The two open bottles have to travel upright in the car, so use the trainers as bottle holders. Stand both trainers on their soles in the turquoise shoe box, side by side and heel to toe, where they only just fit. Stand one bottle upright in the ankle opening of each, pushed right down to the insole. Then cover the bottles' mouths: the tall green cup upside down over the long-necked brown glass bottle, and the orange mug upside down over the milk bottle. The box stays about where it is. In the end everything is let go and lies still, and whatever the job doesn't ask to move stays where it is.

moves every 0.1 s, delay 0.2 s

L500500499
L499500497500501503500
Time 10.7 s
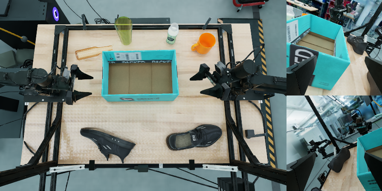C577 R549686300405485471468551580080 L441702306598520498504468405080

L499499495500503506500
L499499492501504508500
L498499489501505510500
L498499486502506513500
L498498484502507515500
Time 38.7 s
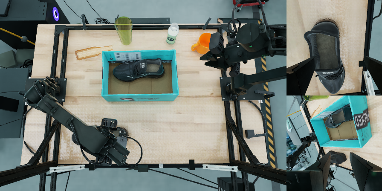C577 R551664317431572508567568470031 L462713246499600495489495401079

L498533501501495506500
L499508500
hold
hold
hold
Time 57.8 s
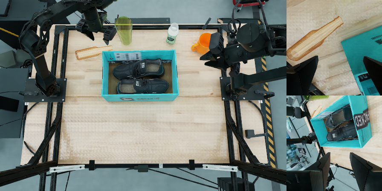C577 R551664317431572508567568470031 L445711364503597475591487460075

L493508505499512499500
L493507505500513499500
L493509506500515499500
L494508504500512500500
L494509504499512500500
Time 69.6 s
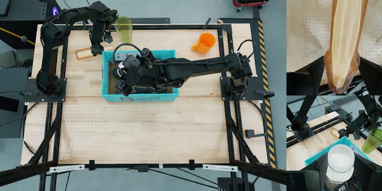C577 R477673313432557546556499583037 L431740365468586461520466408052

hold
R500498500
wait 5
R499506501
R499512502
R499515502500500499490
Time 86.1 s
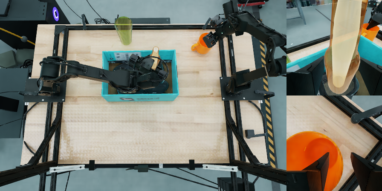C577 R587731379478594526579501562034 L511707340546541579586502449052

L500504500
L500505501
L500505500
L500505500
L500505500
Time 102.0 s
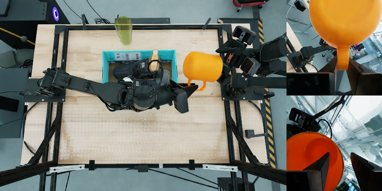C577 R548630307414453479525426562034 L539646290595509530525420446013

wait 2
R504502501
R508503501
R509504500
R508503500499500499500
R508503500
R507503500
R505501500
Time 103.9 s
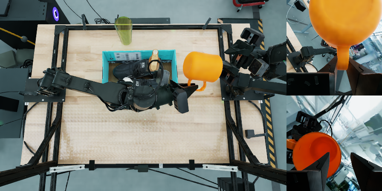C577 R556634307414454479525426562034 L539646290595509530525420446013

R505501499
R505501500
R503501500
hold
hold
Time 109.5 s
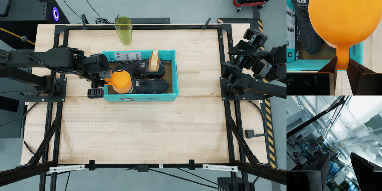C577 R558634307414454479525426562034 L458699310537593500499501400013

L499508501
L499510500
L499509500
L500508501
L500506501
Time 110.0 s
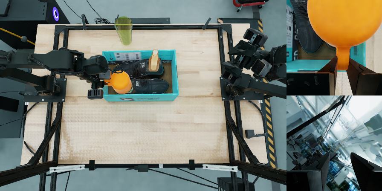C577 R558634307414454479525426562034 L458702310537593500499501400013

L500506500
L499505500
L499504501
L500504501
L500505501
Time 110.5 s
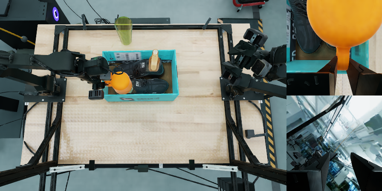C577 R558634307414454479525426562034 L458705310537593500499501400013

L501505500
L501506501
L501506501
L501505501
L501505501
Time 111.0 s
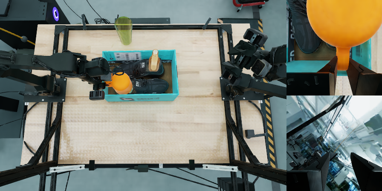C577 R558634307414454479525426562034 L458707310537593500499501400013

L501505501
L501504500
hold
hold
hold
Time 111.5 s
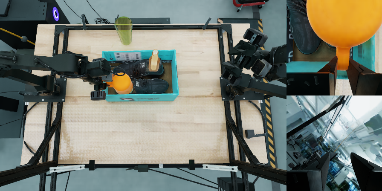C577 R558634307414454479525426562034 L458709310537593500499501400013

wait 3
L500500500499500500523
L500500500499500500523
L500500500500500500519
hold
hold
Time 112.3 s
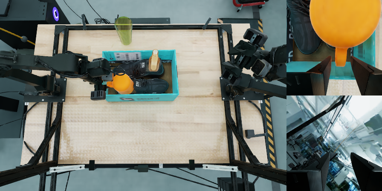C577 R558634307414454479525426562034 L458709310537593500499500400034

hold
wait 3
L495487500
L490475501
L487468500
L486469500
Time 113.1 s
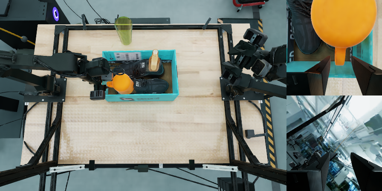C577 R558634307414454479525426562034 L457706310537593500499500400035

L492466499
L495464499
L498478500
L499493500
hold
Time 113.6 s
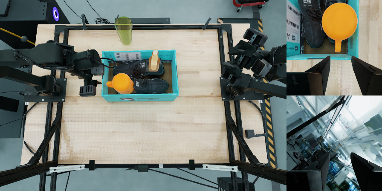C577 R558634307414454479525426562034 L453689311537593500500501400035

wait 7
L506501506500497500500
L520501521502490499500
L536502544503480498500
L547505566505471497500
L549510585506466496500
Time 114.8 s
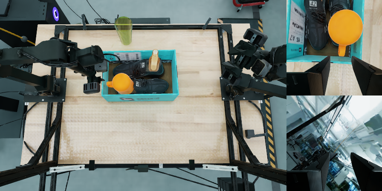C577 R558634307414454479525426562034 L460690318537593507512502401035

L543515598507464495500
L532520602507465495500
L519522595506469496500
L509519578505475497500
L503513549503484498500
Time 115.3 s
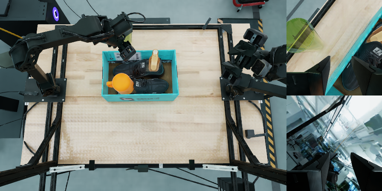C577 R558634307414454479525426562034 L479698360531588535562509422035

L501505519501494499500
L501500504
hold
hold
hold
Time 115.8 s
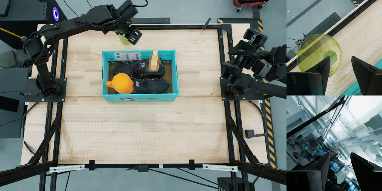C577 R558634307414454479525426562034 L480703377525586543575510435035

hold
L503507505
L508523513
L508531514
L504519507
L501504501
hold
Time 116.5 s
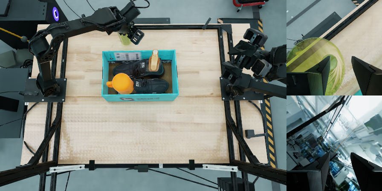C577 R558634307414454479525426562034 L483711381526586543575510435035

hold
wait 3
L500501500500500500465
L500501500500500500465
L500499500501500500478
L500500500500500500493
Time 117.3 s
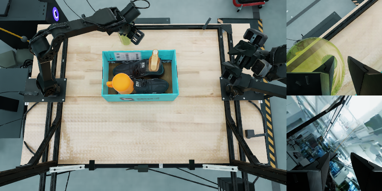C577 R558634307414454479525426562034 L483712381526586543575510435007

L500500500500500500493
L500499501500500500493
hold
hold
hold
hold
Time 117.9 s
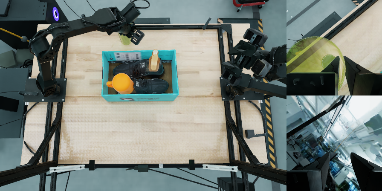C577 R558634307414454479525426562034 L483712381526586543575510435007

R499499502498500499540 L500494500500499498493
R498499504496500498540 L500488500499499497493
R498499506494501498532 L500485499499499497493
R498499506494501498513 L501485499498498497493
R498500505496501499500 L501488499499499497493
R496498507494501498500 L501489498496497492493
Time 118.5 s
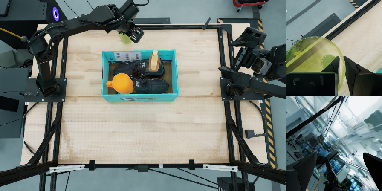C577 R558634309413455482523429566077 L483707381528586543576507436008

R494499511490501496500 L502487497493494487493
R494498513488502495500 L503486497491493483493
R494498512488502495500 L503486496491493483493
R494498512488502496500 L503487497491493483493
R494499513488502496500 L504487496491493484493
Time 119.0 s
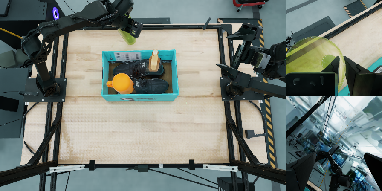C577 R555633313410458491521438576079 L484701380540584538581486444008

R494498513488502496500 L504487496491493484493
R494498512488502495500 L504487495491494484493
R494498512488502496500 L504487496491494483493
R494498512489502496500 L504488496491494483493
R494498512489502496500 L504488495490493484493
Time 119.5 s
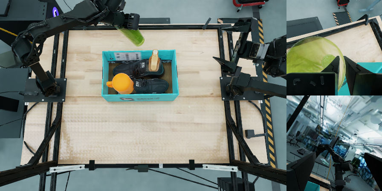C577 R552632319407464502520453586079 L485695378558575532580456459007

R494499512488502496500 L504487495490494484493
R494499512488503496500 L504488495490494484493
R495498511488503497500 L504489495490494484493
R495498511488503496500 L504489495489494484493
R495499512488502496500 L504488494489494484493
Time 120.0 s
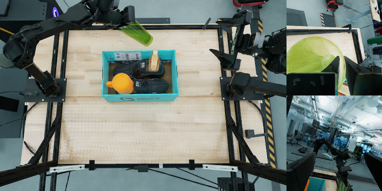C577 R549631326405473513521471594079 L487688376575560529566428480007

R494499511489502496500 L504489493489494484493
R493499511489503497500 L504489493489494484493
R493499510488502497500 L504490492489495484493
R494500512488502496500 L503489491489495484493
R493501511488502496500 L503490490489496484493
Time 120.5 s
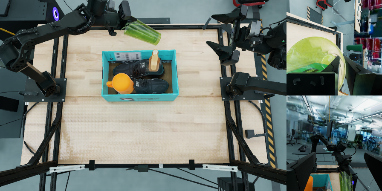C577 R546631331404482521523488596079 L489684374585545528547412500007

R493500510488503496500 L503490490489496484493
R493500510488503496500 L503490490489496484493
R493501511488503496500 L503490490488495484493
R492500511488503497500 L502491490488495484493
R492501511488503497500 L502490490489496484493
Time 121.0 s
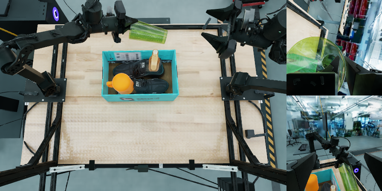C577 R543631337404495528527508596079 L491678369592524530517404523007

R493501510488503497500 L502490489488497484493
R493501510488503496500 L502491490488497484493
R492501509488503496500 L502491490488496484493
R492501509489503496500 L501491491489496484493
R492501509489503497500 L501492490488497484493
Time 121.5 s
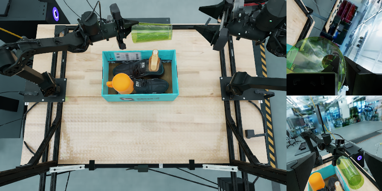C577 R538633342405508532533525591079 L492674364594507533492409541007

R491503509488503497500 L501492491488497484493
R491503509488503497500 L502492491488497484493
R491502509488503497500 L502493491488497484493
R495502506493502498500 L501496495493498491493
R495501504493501498500 L501496496493498492493
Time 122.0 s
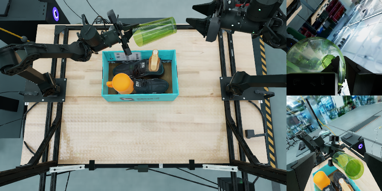C577 R533635347408521534540542582079 L494670359590487541463427558007

R493502506492502497500 L501495496492498490493
R494502506493502498500 L501495494492498490493
R494502504494502498500 L501495495493498490493
R493503504493502498500 L502497496494498491493
R494502505493502498500 L502496496493499491493
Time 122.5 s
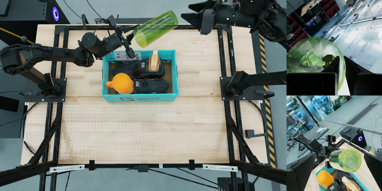C577 R530636349410528533543549576079 L494668356586479546452440563007

R496502504495501499500 L501495497495499493493
R496501503496501499500 L501496498496499494493
R495502503496501499500 L502498498496499494493
R496502503495502499500 L502497497496499494493
R496502502496501499500 L502497497496499495493
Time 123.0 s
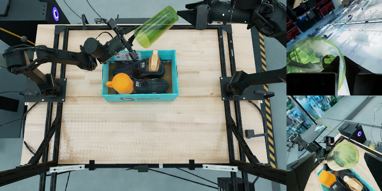C577 R528637351412534533547555569079 L495666355581472551442453567007

R496502503496501499500 L502497498496499495493
R496502502496501499500 L501496499496500495493
R497502502496501499500 L502497499496500495493
R497501502497501499500 L502498498497499495493
R496502503497501499500 L502497498497499495493
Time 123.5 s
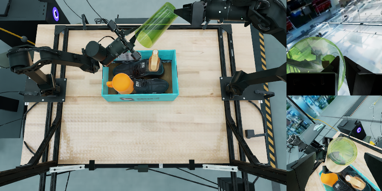C577 R526638352413538532549558565079 L496665354578470554438462568007

R496502503496501499500 L502497499497499495493
R496501502496501499500 L502497499496499495493
R496501502497501499500 L502498498496499495493
R496501502497501499500 L502496499496500495493
R498501501 L501497499498500497493
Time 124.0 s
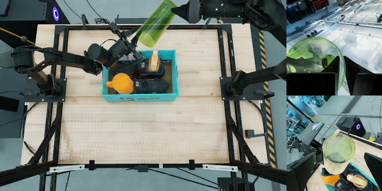C577 R524639353414541531551561561079 L497664353574466558434471569007

hold
hold
hold
hold
hold
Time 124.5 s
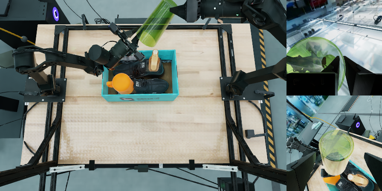C577 R523639353415543531552562559079 L497663353573465559432476569007

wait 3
R489504503
R469511507
R463514508499501500500
R479509505
R495501501
hold
hold
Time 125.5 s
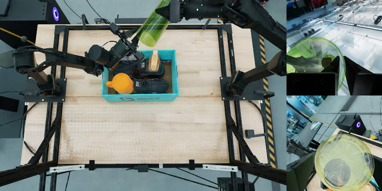C577 R513643356415543531553562558079 L497663353573465559432476569007

hold
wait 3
R500500499500500500460
R500501500500500500460
R500501500500499500460
R501500500500500500460
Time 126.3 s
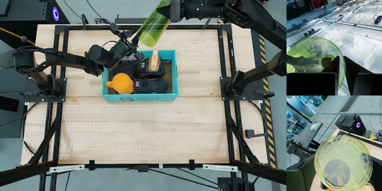C577 R513643356415543532553562558066 L497663353573465559432476569008

R500500499500500500460
hold
hold
hold
hold
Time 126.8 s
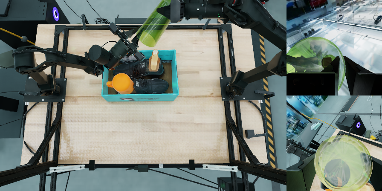C577 R513643356415543531553562558066 L497663352573465559432476569007

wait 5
L500500500500500500527
L501501500500500500527
L500500500500500500521
hold
hold
hold
hold
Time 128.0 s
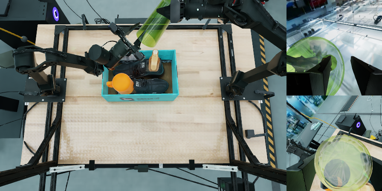C577 R513643356415543531553562558066 L497663353573465559432476569033

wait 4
L495510495
L484528487
L479532485
L487518492
L497504498
hold
hold
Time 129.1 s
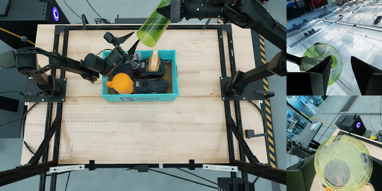C577 R513643356415543531553562558066 L491672348573465559432476569033

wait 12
L499498497
L496491489500502500500
L491484479500504500500
L485478470500506500500
L480475464500507501500
L475475460500508501500
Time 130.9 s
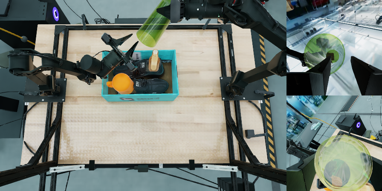C577 R513643356415543531553562558066 L488666341576465555436476573033

L470478462500508501500
L466482464500508500500
L466487469500508501500
L468491474500507501500
L473495480500506501500
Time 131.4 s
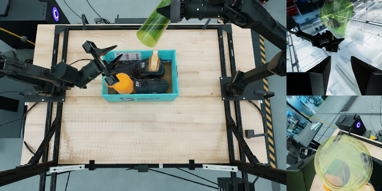C577 R513643356415543531553562558066 L474655324582465545446475580033

L479498486500505500500
L487499493500503500500
L494501497
hold
hold
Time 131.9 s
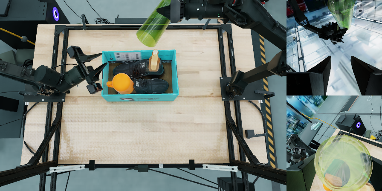C577 R513643356415543531553562558066 L464653316586466538453475584033

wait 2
R497502498502499497490
R490508490509496488490
R483515480517492478490
R482518472524488471490
R485518469527485470490
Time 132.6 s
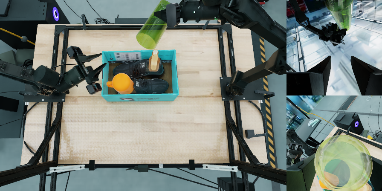C577 R510645353419549531556551565066 L463653316586466538453475584033

R489515471525485473490
R495509481517489482490
R499503492507496493490
hold
hold
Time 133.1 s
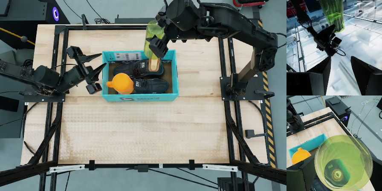C577 R505653340436567537549499587066 L463653316586466538453475584033

hold
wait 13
R500506500
R500512501501500499490
R500516501
R501515501
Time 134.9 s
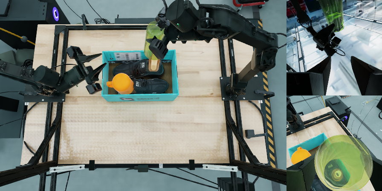C577 R505655340436567537549499587066 L463653316586466538453475584033

R501515501501500499490
R501514501
R501515500
R501510500
R501510500
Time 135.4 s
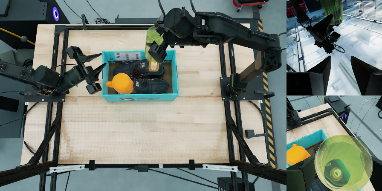C577 R505662340437567538550497587066 L463653316586466538453475584033

R501512501
R501515501
R502515500
R502514500
R502514500
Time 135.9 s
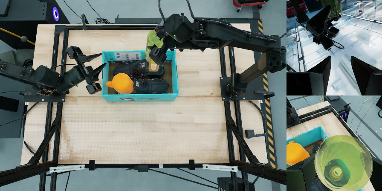C577 R506669340437567538550497587066 L463653316586466538453475584033

R501510500
R501509500
R502512501
R503514500
R503515500
